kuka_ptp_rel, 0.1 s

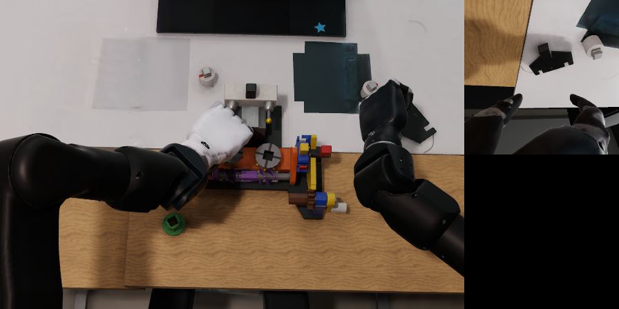R joints -64 -37 66 6 -70 19 55, 572 -235 121, 28 -49 -82, 93 35 11, 56, tips 11 85 165, 12 158 178, -5 100 117, -19 108 113, -38 117 111. L joints -101 24 -127 -2 -38 29 20, 500 34 99, 5 3 -100, 75 -66 2, 43, tips 10 97 159, 11 163 162, 26 112 111, 34 109 111, 57 108 108. Camera 119 -9 1117, 35 3 -94, 10 -100 0

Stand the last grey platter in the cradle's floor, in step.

R: GRIP(61.7)
L: PTP_REL {A1 -0.13, A2 0.06, A3 0.01, A4 0.08, A5 0.02, A6 -0.16, A7 -0.13}
L: GRIP(26.1)
